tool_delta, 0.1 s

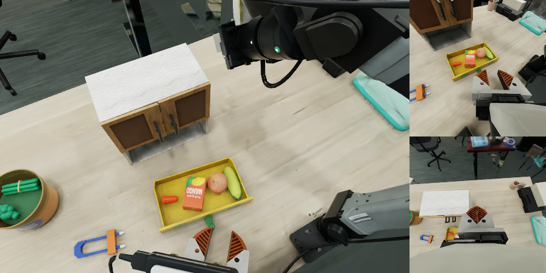R 46 333 369, -30 67 68, 92 0 40, 0. L 34 579 54, 22 53 82, 97 -10 -20, 39. Camera 659, 0 89 46, 100 0 0

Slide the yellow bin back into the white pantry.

R500500500 L473477512507493510501
